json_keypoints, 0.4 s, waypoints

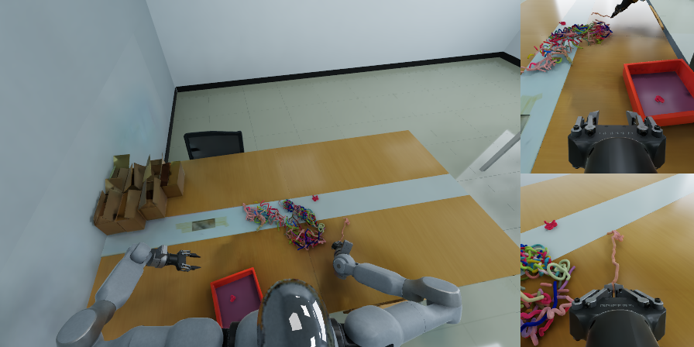R 486 -396 40, 66 -28 -69, -45 -89 -6, 5. L 362 375 152, 13 -71 -70, -98 -18 0, 51. Camera -49 49 1308, 65 0 -76, -3 -100 -3
{"right": {"points": [406.8, -362.0, 123.2, 491.9, -385.0, 40.9, 480.9, -407.0, 39.3]}, "left": {"points": [347.0, 460.2, 235.8, 327.2, 369.1, 152.3, 397.6, 381.7, 152.5]}}

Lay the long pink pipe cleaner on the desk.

{"right": {"points": [400.4, -361.9, 108.1, 484.1, -388.6, 25.7, 474.9, -406.4, 24.6]}, "left": {"points": [347.0, 460.2, 235.7, 326.8, 369.0, 152.2, 398.0, 381.7, 152.5]}}
